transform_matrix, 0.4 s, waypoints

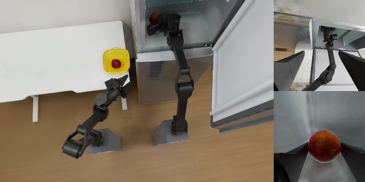R 634 -193 375, 88 37 -29, 38 -93 -3, 67. L 287 13 324, 61 -79 9, 6 16 98, 84. Camera -85 14 1224, 32 -4 -95, -13 -99 0
right matrix: 0.279 0.379 0.882 0.634 0.087 -0.925 0.370 -0.193 0.956 -0.027 -0.291 0.375; gripper: 0.067
left matrix: 0.789 0.062 0.612 0.287 0.597 0.162 -0.786 0.013 -0.148 0.985 0.090 0.324; gripper: 0.084

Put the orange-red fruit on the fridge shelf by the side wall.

right matrix: 0.281 0.381 0.881 0.634 0.088 -0.924 0.371 -0.193 0.956 -0.027 -0.293 0.367; gripper: 0.057
left matrix: 0.789 0.062 0.612 0.287 0.597 0.162 -0.786 0.013 -0.148 0.985 0.091 0.324
